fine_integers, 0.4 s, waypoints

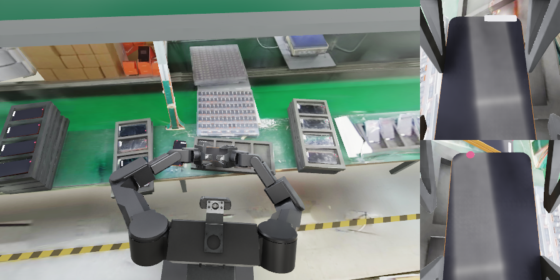R 482 -32 129, 44 64 -63, 82 0 57, 74. L 483 27 125, 39 -73 -56, -82 0 -57, 99. Camera -91 17 1198, 53 1 -85, 6 -100 2
48223,-3163,12859,-17272,-21796,-13256,7357,48296,2748,12508,16041,-21054,13822,9856

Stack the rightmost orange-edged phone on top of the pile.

48297,-3062,13056,-17205,-21761,-13320,3296,48403,2826,12556,16005,-20953,13927,5753
